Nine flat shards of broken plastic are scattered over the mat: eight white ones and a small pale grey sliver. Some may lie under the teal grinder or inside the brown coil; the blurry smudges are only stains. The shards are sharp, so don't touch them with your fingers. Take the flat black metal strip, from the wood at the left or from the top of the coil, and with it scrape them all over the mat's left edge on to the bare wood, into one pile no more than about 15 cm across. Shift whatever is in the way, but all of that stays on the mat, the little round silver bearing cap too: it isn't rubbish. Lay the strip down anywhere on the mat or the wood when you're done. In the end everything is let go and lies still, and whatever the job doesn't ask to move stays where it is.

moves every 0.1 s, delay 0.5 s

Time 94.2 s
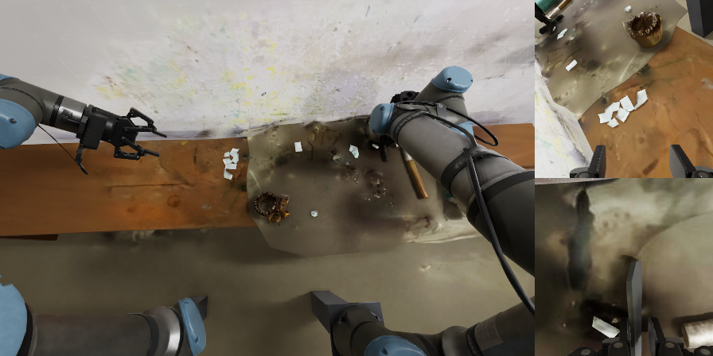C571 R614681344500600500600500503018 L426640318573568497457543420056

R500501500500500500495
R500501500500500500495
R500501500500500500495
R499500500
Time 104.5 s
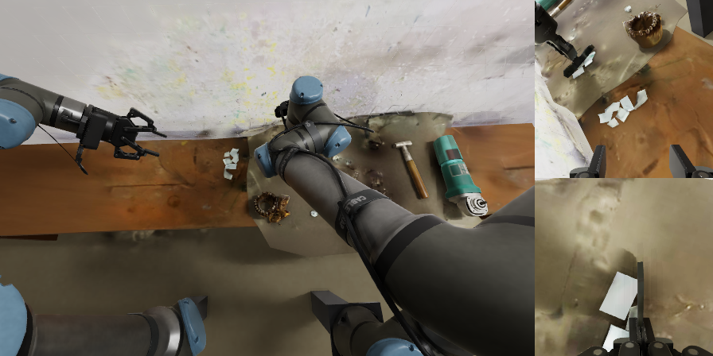C571 R523680333500600500594500534005 L426640318573568497457543420056

R485501494
R486501495
R486501495
R486501495
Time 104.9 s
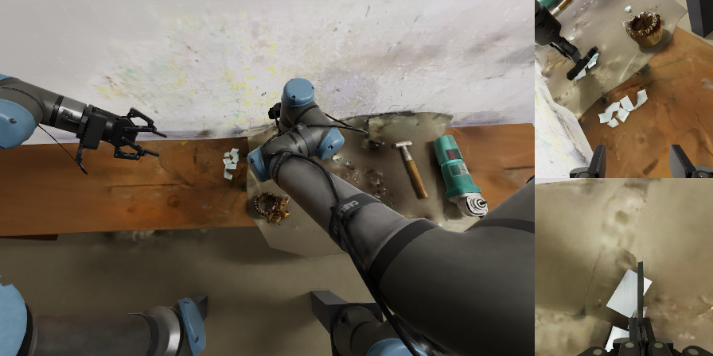C571 R518680332500600500594500534005 L426640318573568497457543420056

R485501495
R485501495500501500495
R485501495
R486501495500502500495
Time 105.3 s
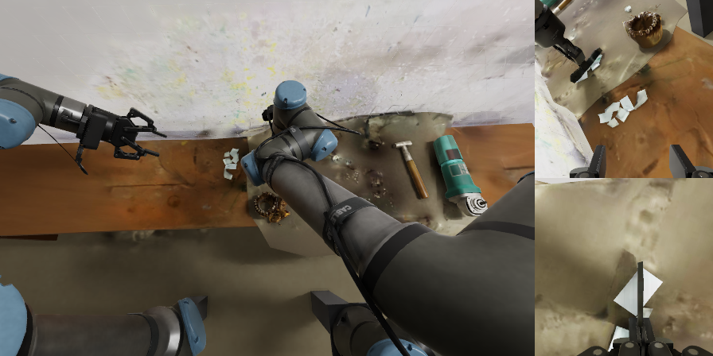C571 R513680330500600500594500534005 L426640318573568497457543420056

R485502495
R485502496500502500495
R485501496500502500495
R485501496500503500495
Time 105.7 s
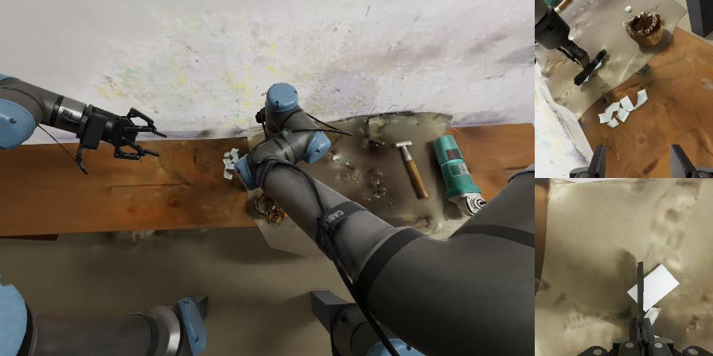C571 R508680328500600500594500533005 L426640318573568497457543420056

R485501496
R485501497500504500495
R485501497500504500495
R485501496500505500495
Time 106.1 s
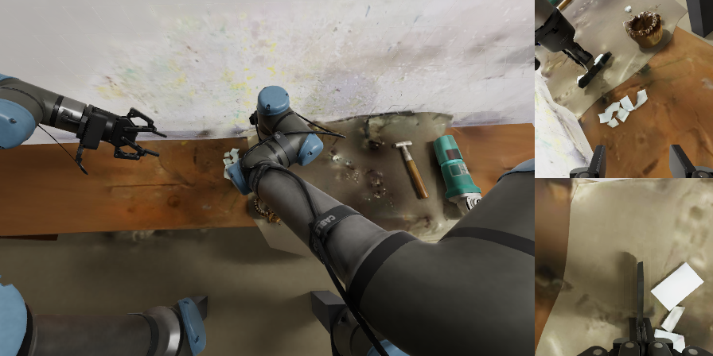C571 R503680326500600500595500531005 L426640318573568497457543420056

R485502496500504500495
R484501497500506500495
R485501498500506500495
R485501498500508500495
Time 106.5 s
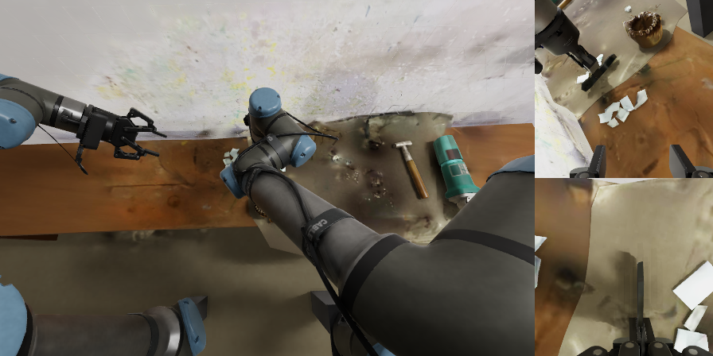C571 R498680325500600500596500527005 L426640318573568497457543420056

R485502497499509500495
R485502498499509500495
R485501499500511500495
R484501499500514500495
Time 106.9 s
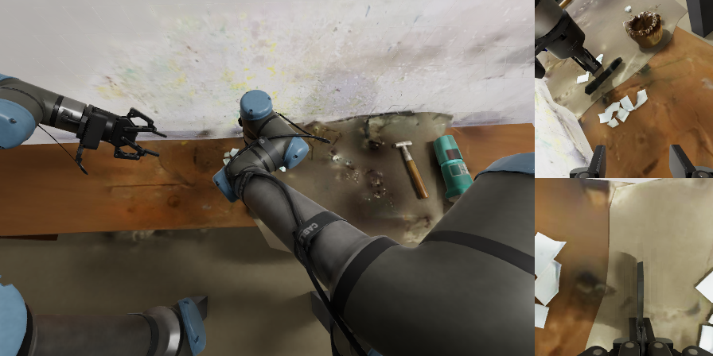C571 R492680323500600500598500520005 L426640318573568497457543420056

R484501500500515500495
R488502500500510500495
R491503500500505500495
R489502501
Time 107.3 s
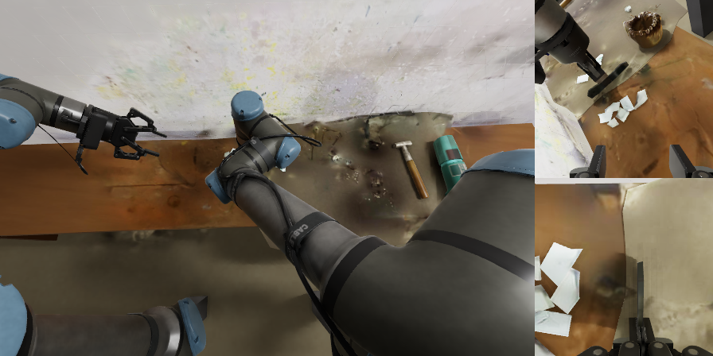C571 R488680322500600500600500510005 L426640318573568497457543420056

R486502501
R484501501
R488502500
R492501501
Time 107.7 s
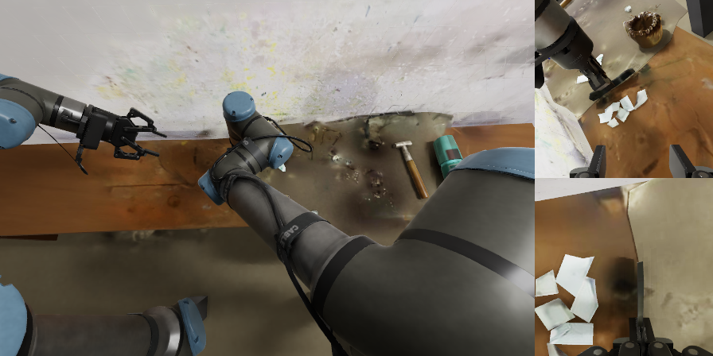C571 R483680322500600500600500495005 L426640318573568497457543420056

R496502500
R497500500
hold
R500496500
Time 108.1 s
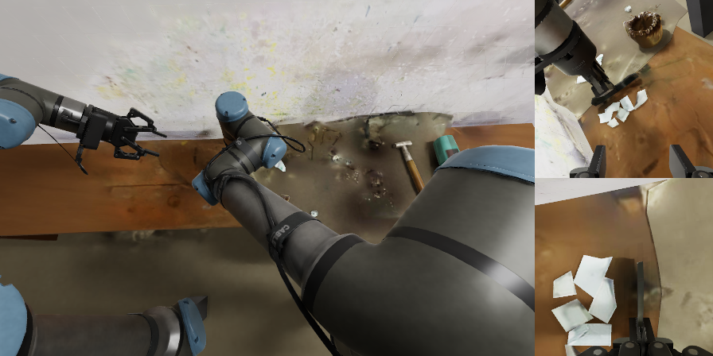C571 R478680322500600500600500495005 L426640318573568497457543420056

R502493500
R503489500
R504487501
R505486501
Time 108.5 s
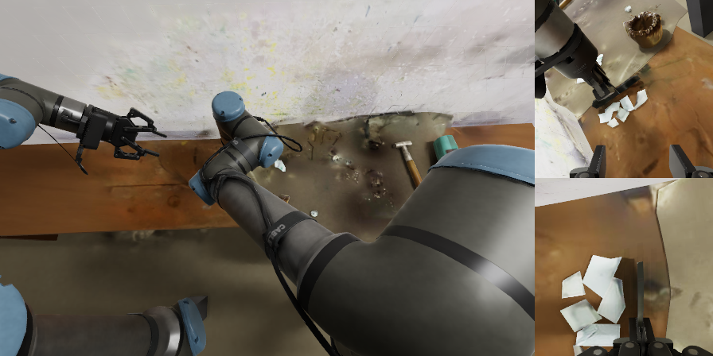C571 R477681322500600500600500495005 L426640318573568497457543420056

R504485501
R504485500
R504485500
R503490501
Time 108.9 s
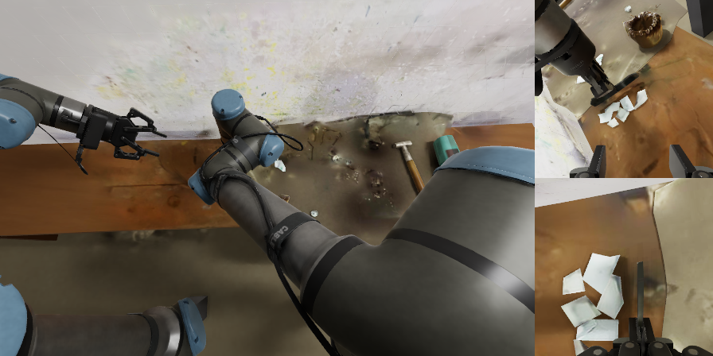C571 R478678322500600500600500495005 L426640318573568497457543420056

R501495501
hold
hold
hold
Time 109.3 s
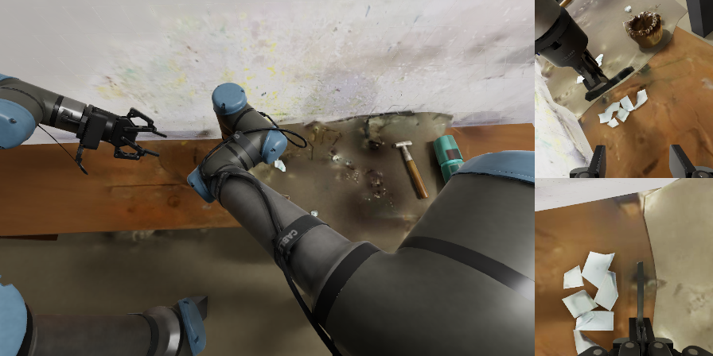C571 R480673322500600500600500495005 L426640318573568497457543420056

R505501502
R518502506500496500495
R536505511500491500495
R553507515500486500495
R563509515500485500495
R569509514500484500495
R568509510500484500495
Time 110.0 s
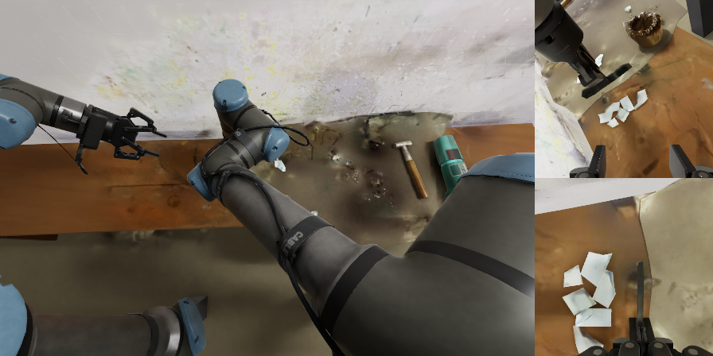C571 R482672323500600500600500496005 L426640318573568497457543420056

R562508507500484500495
R550506504500487500495
R533504502500492500495
R515502501500497500495
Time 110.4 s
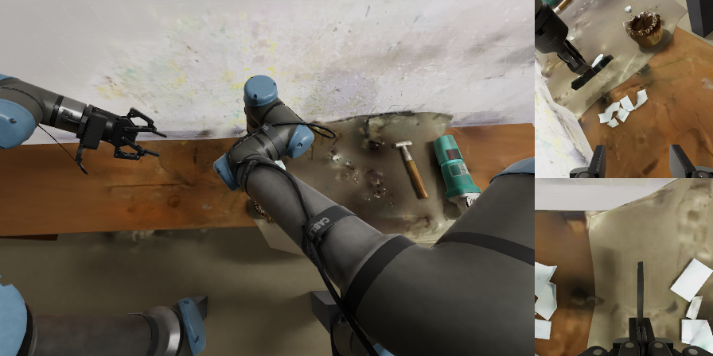C571 R502675329500600500599500514005 L426640318573568497457543420056

R504501500
hold
hold
hold
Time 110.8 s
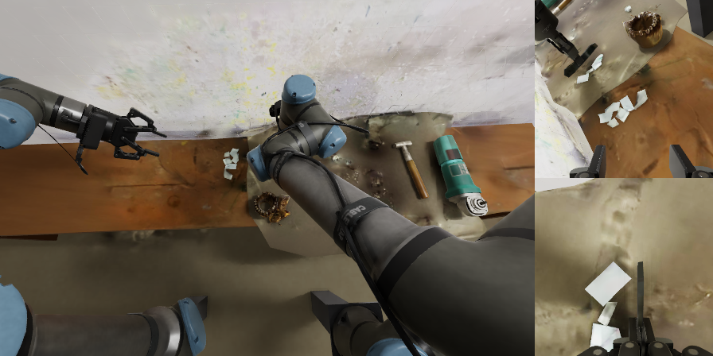C571 R521677331500600500595500530005 L426640318573568497457543420056

R500503502500502500495
R498509506500507500495
R498512507500509500495
R498509505500507500495
R499504501
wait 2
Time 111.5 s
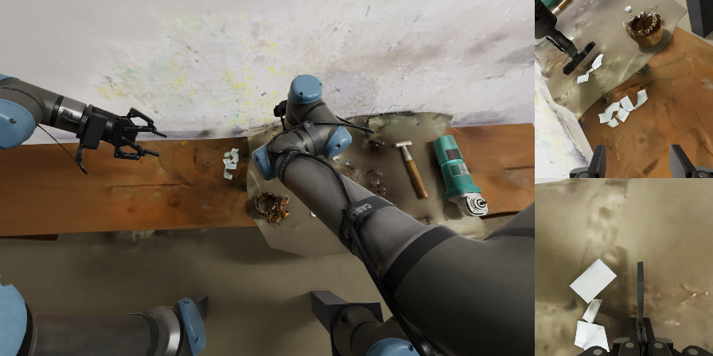C571 R522678332500600500596500528005 L426640318573568497457543420056

hold
R500501500500500499514
hold
hold
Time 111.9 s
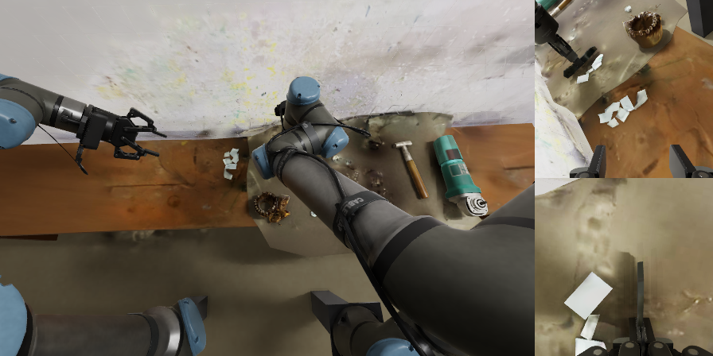C571 R522680333500600500598500522005 L426640318573568497457543420056

R499500500500500500492
R499500500500500500488
R500500500500500500489
R500501500500500500492
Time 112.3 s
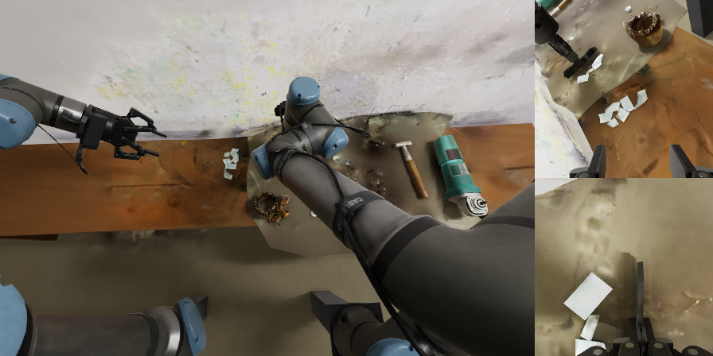C571 R522680333500600500598500522015 L426640318573568497457543420056

R500501500500500500493
R500501500500500500493
R500501500500500500495
R500501500500500500495
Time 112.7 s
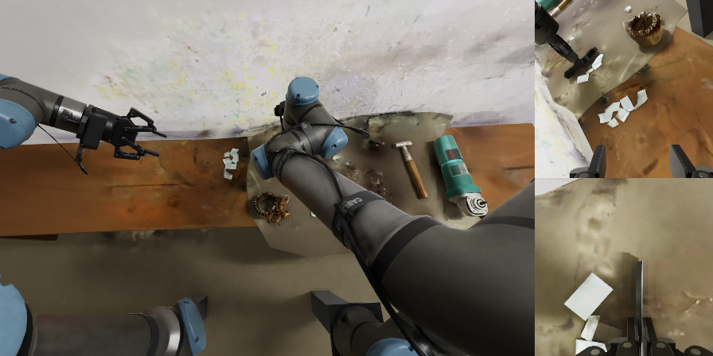C571 R521680333500600500598500522007 L426640318573568497457543420056

R500501500500500500495
hold
R500500499
R499499499
